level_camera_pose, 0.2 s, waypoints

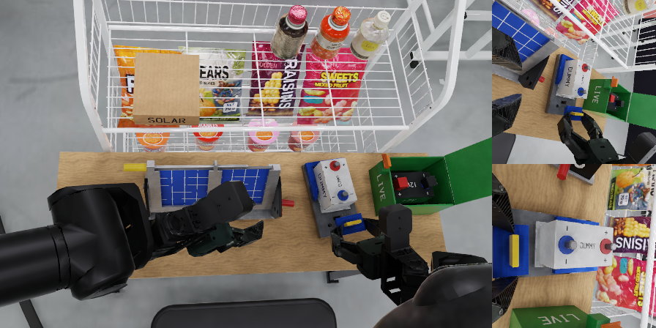R 358 900 177, -14 79 60, 97 0 23, 60. L 128 776 169, 68 67 30, 41 -1 -91, 32. Camera 854, 13 94 32, 99 -14 0
R590725294486579560597500523060 L532694292568567530541499409032

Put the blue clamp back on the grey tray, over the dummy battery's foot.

R588726296487579560598499522048 L532694292568567530540500408032
